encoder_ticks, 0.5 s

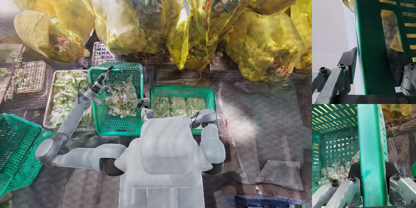R joints -18 76 -66 109 59 15 81, 460 140 416, 93 26 -26, 19 -94 -27, 21. L joints 45 -14 11 -88 46 -14 -46, 570 310 577, 73 -64 24, 41 14 -90, 40. Camera -29 28 1497, 35 0 -94, -1 -100 -1
1844,2912,1299,3292,2716,2214,2973,21,2555,1885,2172,1044,2567,1887,1520,40

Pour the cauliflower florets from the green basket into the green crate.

1753,2890,1420,3357,2607,2164,2965,0,2445,1874,2133,977,2606,1846,1612,0
